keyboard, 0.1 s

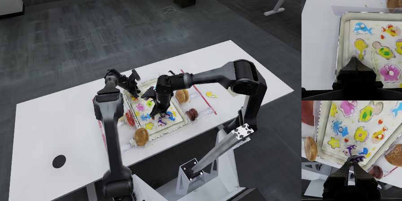R 58 652 381, 11 99 -5, 62 -2 78, 11. L -76 727 578, 50 83 24, 45 -2 -89, 0. Camera 748, 0 82 57, 100 0 0

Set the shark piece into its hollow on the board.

R> d1 f15 s1 x11
